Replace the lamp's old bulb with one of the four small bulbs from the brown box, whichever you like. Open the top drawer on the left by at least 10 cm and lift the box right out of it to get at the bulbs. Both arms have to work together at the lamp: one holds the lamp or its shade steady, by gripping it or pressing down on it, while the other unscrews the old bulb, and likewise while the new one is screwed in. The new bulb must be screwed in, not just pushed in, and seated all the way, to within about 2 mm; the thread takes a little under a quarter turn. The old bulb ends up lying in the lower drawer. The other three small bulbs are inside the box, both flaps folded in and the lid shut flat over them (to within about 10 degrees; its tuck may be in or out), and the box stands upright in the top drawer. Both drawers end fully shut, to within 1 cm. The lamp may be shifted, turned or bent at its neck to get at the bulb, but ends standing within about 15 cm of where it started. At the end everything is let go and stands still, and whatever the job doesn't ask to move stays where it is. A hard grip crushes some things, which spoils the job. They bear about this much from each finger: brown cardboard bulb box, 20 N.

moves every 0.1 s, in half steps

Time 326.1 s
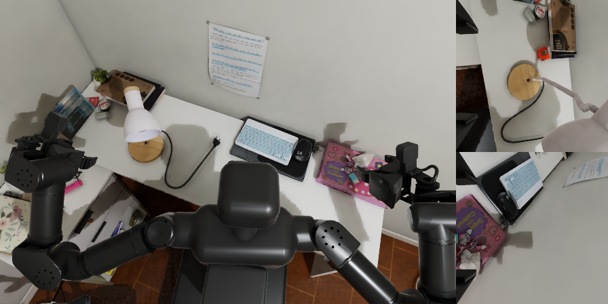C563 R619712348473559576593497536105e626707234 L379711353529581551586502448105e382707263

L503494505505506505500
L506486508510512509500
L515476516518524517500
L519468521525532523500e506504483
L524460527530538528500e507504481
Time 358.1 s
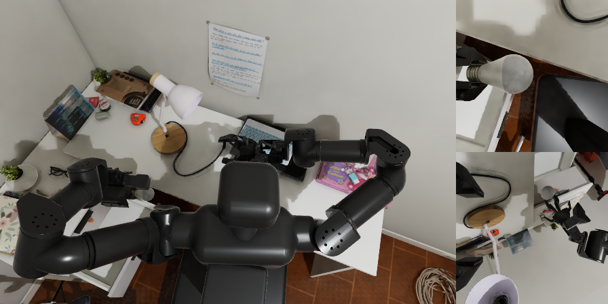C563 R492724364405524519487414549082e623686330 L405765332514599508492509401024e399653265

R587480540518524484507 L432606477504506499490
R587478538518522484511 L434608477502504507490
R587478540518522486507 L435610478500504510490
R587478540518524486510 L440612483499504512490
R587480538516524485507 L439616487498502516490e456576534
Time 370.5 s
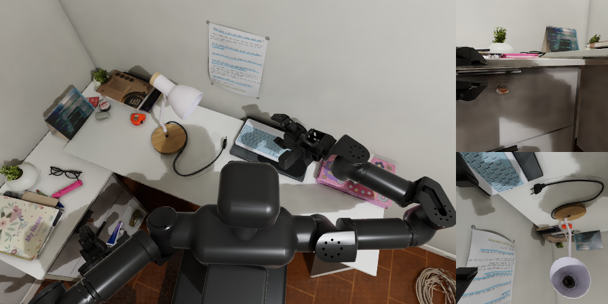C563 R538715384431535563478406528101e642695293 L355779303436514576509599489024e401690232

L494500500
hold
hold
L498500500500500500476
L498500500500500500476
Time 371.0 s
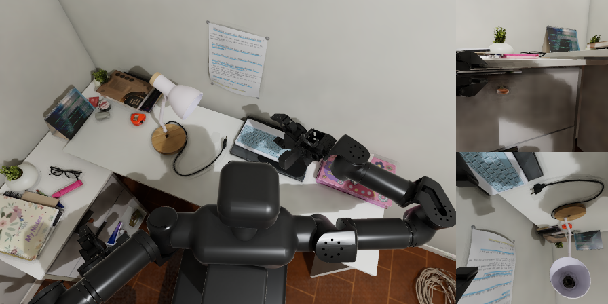C563 R538715384431535563478406528101e642695293 L355779303436514576509599489010e401690232

L498500500500500500486
hold
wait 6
L514500493
L528500488
L555500477
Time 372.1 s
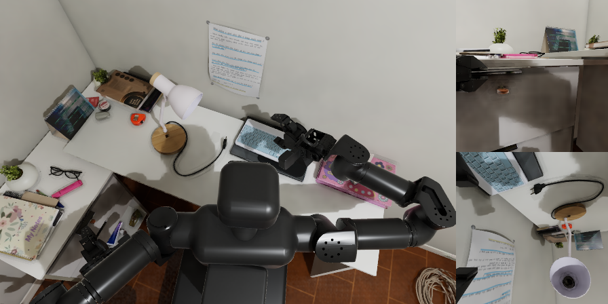C563 R538715384431535563478406528101e642695293 L357779303436514576509599489005e401690231

L576500469
L590500463
L594500462
L597500460
L597500460
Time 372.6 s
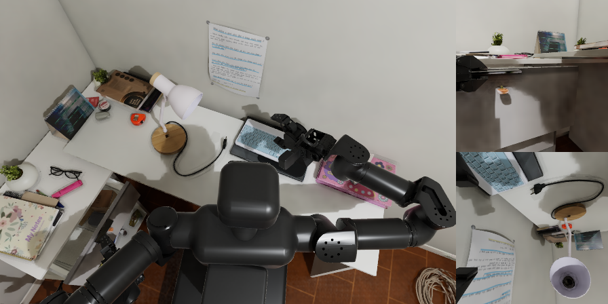C563 R538715384431535563478406528101e642695293 L380779294437514576509599489005e407690226

L597500460e546506466
L597500460e553508460
L590500463
L585500466
L565498473e548502475
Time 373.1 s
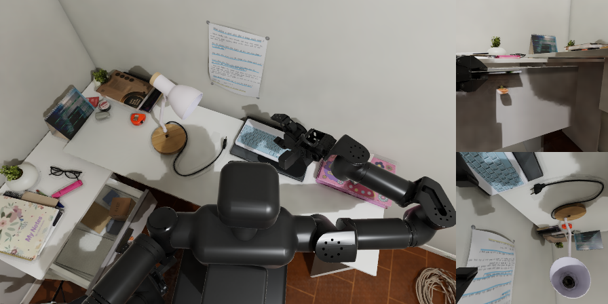C563 R538715384431535563478406528101e642695293 L401779285437514576509599489005e417692219

L549498479e550498473
L523498489
L507498496
hold
hold
L500498498500500500524
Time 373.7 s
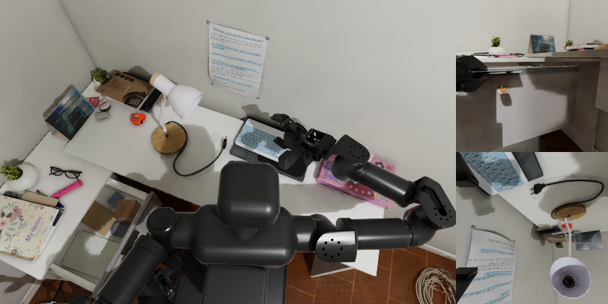C563 R538715384431535563478406528101e642695293 L405779283436515576510599489007e422692216

L500498498500500500524
L500500500500500500519
L500500500500500500506
hold
hold
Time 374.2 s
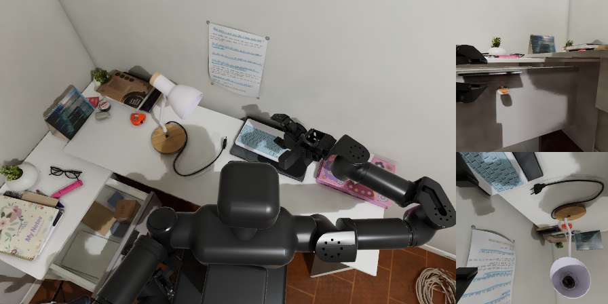C563 R538715384431535563478406528101e642695293 L405779283436515576509599489028e422692216

hold
L511498488
L520496476
L521496472
L518494476498502501500e532482489
L512490484e532478489
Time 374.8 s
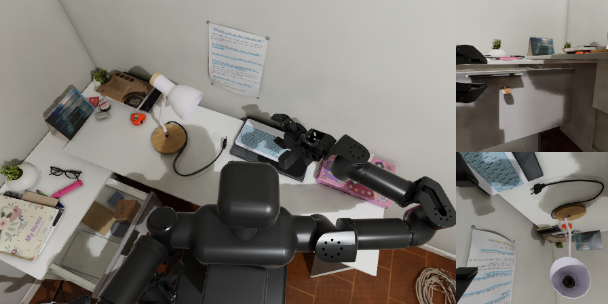C563 R538715384431535563478406528101e642695293 L410777279437514576509599489028e425689215

L507492487495502503500
L503486495493504504500
L501482496493504504500
L496466499488508507500
L491452504483514512500
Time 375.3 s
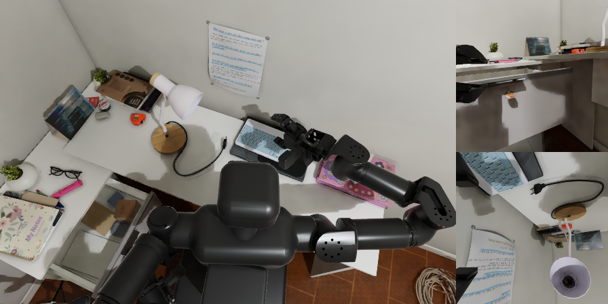C563 R538715384431535563478406528101e642695293 L410772277440517578503598481028e426681217

L485440509477516517500
L485438511477516517500e497414538
L478444513477516517507e498420541
L468452515479514517507
L455464524479514519514
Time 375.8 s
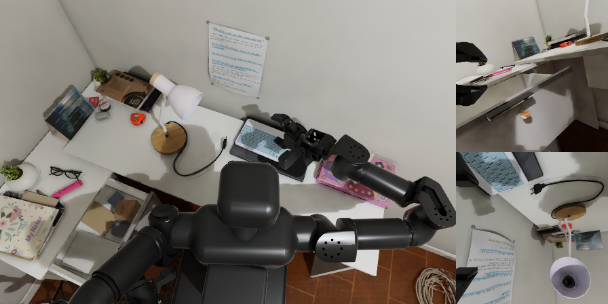C563 R538715384431535563478406528101e642695293 L404759280447524581485592463036e423663226

L449472531479514517511
L435488544480514516518
L423502553480512516513
L417522570475510510521
L414540582470506503516
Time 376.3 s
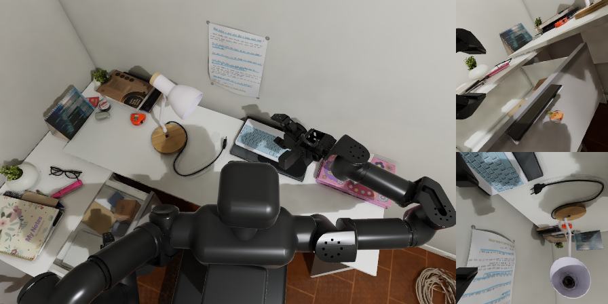C563 R538715384431535563478406528101e642695293 L385761291451538579473579445062e415657236

L432548590467506494521e451498546
L448550592462506486514e459492549
L475546584460504480518
L490540580459504475512
L510534575454504470516
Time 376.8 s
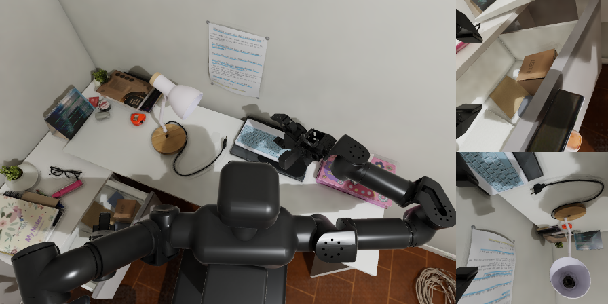C563 R538715384431535563478406528101e642695293 L377776309462573557487556418089e405655249

L517526572452506469511
L529518567453506472512
L534514562453506472507
L542510554453506472500
L537504549457506473500e452536542
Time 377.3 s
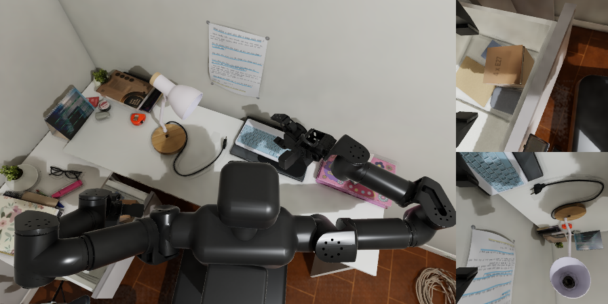C563 R538715384431535563478406528101e642695293 L387782320488598517495516401103e398656261

L532504537468506480500e461536533
L521502530481504487500
L516504516486502490500
L512506511489502493500
L505506505495502497500
